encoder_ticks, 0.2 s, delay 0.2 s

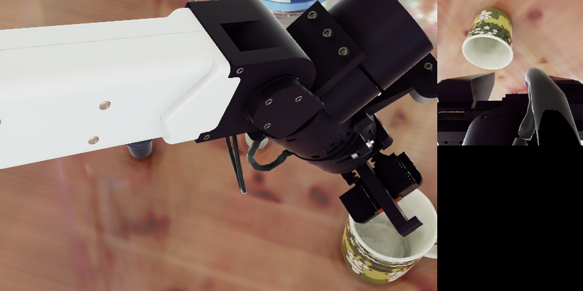R joints -44 116 94 -34 4 3, 364 -363 124, 33 -43 -84, 75 66 -4, 41. Camera 67 -312 618, 49 15 -86, 29 -96 0
1547,3366,3115,1662,2088,2081,41

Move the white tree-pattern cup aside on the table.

1549,3421,3082,1740,2092,2087,41
